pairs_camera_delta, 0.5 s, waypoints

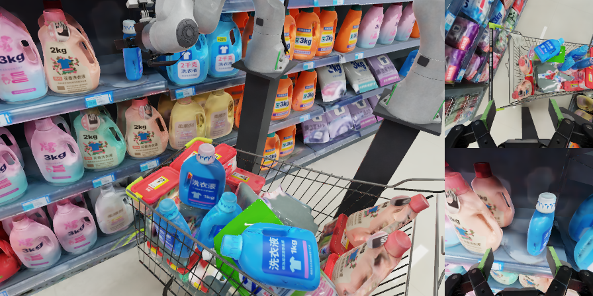R -315 -364 973, -66 -21 72, 73 -38 56, 88. L 514 -235 455, -34 92 21, -84 -40 37, 88. Camera 1454, 8 -79 -61

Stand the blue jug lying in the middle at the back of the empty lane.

R: position x=+13 y=-62 z=+66 rotation rx=+16.1 ry=-4.6 rz=+15.5
